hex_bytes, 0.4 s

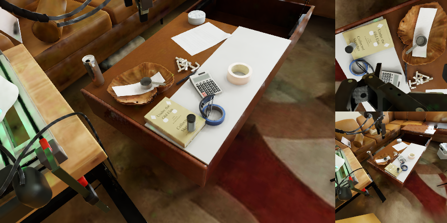R -108 266 554, -8 100 5, -51 -9 86, 88. Camera 699, -7 78 62, 100 9 0

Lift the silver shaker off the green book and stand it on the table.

702455BD887C7CB803007
